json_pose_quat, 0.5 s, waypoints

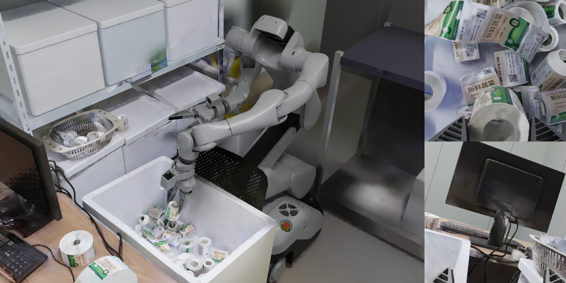R 400 -177 373, 99 -11 6, -12 -95 29, 77. L 605 13 178, 10 -20 -97, -4 -98 20, 53. Camera 1482 1007 1381, -61 -56 -56, -67 74 0
{"right": {"position": [0.400, -0.177, 0.373], "rotation": [0.147, 0.684, 0.063, 0.712], "gripper": 0.077}, "left": {"position": [0.605, 0.013, 0.178], "rotation": [0.100, 0.994, -0.017, 0.050], "gripper": 0.053}}

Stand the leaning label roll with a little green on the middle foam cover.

{"right": {"rotation": [0.148, 0.684, 0.063, 0.711]}, "left": {"position": [0.595, -0.063, 0.274], "rotation": [0.132, 0.941, -0.296, 0.099], "gripper": 0.047}}
